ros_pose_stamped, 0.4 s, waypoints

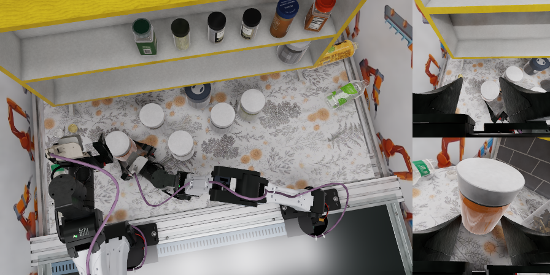R 278 265 33, 73 69 0, 68 -72 14, 81. L 274 315 292, 98 -1 -21, -1 -100 -1, 78. Camera 36 42 1130, 22 -4 -98, -18 -98 0
right_pose: {position: {x: 0.2785, y: 0.2654, z: 0.0333}, orientation: {x: -0.638, y: -0.309, z: -0.672, w: 0.213}}
right_gripper: {position: 0.0813}
left_pose: {position: {x: 0.2744, y: 0.3152, z: 0.2919}, orientation: {x: 0.778, y: -0.007, z: 0.628, w: 0.002}}
left_gripper: {position: 0.0783}

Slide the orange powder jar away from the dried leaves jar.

right_pose: {position: {x: 0.2786, y: 0.2841, z: 0.0320}, orientation: {x: -0.603, y: -0.367, z: -0.652, w: 0.278}}
right_gripper: {position: 0.0657}
left_pose: {position: {x: 0.2741, y: 0.3132, z: 0.2922}, orientation: {x: 0.778, y: -0.008, z: 0.628, w: 0.006}}
left_gripper: {position: 0.0771}
